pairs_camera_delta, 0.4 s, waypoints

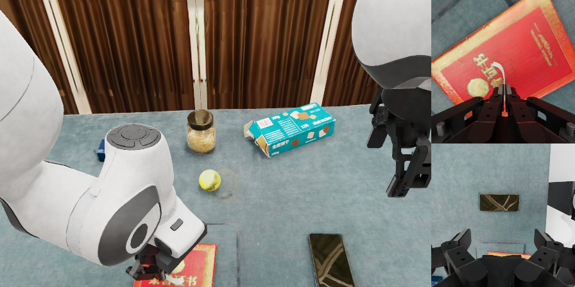R 233 32 524, -1 72 69, -1 69 -72, 85. L -101 236 702, 1 75 66, -60 53 -60, 2. Camera 702, -1 -74 -68

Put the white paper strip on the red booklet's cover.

R: position x=+0 y=+0 z=+0 | L: position x=+10 y=+14 z=+10 rotation rx=+1.0 ry=-0.5 rz=-1.0 grip=-2
